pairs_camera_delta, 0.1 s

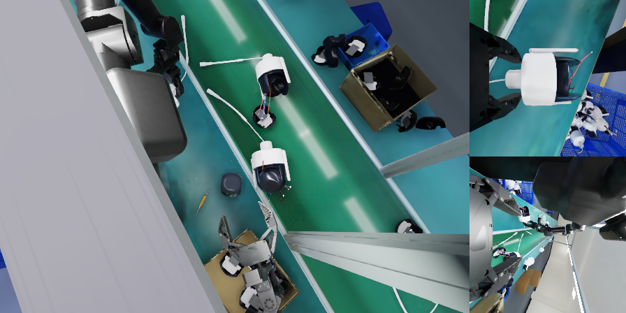R 12 129 755, -31 -89 34, 91 -38 -15, 103. L -287 -294 1246, -12 41 90, -80 -58 15, 80. Camera 1206, 0 -24 -97

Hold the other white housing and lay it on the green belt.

R: position x=+0 y=+0 z=+0 grip=-1 | L: position x=-4 y=+6 z=+8 rotation rx=-0.1 ry=-0.1 rz=-0.1 grip=+1
